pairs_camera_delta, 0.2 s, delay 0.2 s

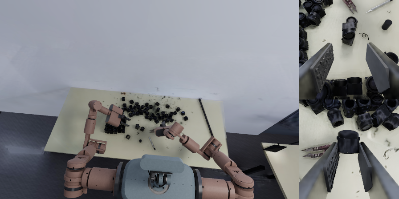R 101 224 1408, -8 0 100, 99 -13 7, 25. L -171 184 1408, 69 46 56, -14 84 -52, 44. Camera 1396, 1 -51 -86

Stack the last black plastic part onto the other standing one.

R: position x=-66 y=+16 z=-13 rotation rx=+0.6 ry=-17.4 rz=-25.5 grip=-6 | L: position x=-10 y=-7 z=-8 rotation rx=+0.3 ry=+0.0 rz=-0.1 grip=+1
